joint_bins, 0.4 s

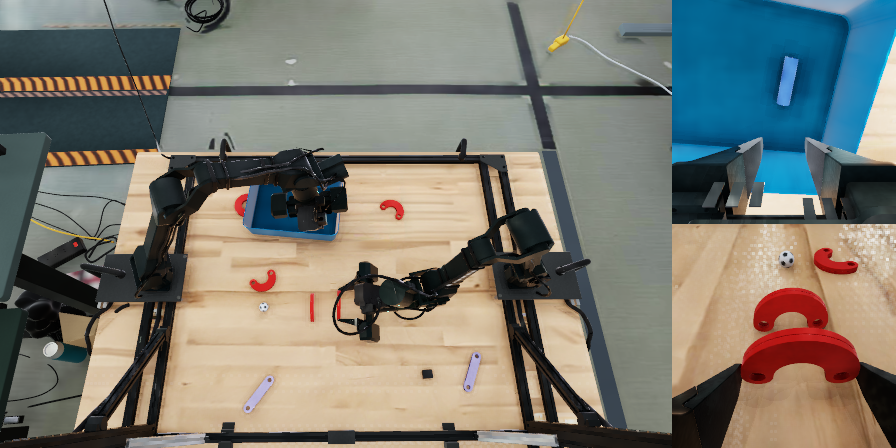R joints 14 114 40 44 14 7, -70 -8 36, 2 86 -50, 100 -2 -1, 71. L joints 23 120 95 -58 1 110, 162 65 75, 3 -10 -99, 5 -99 11, 36. Camera -289 18 1036, 40 -1 -92, -1 -100 1

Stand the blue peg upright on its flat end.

127 135 128 136 125 126 97 128 138 137 124 117 143 112
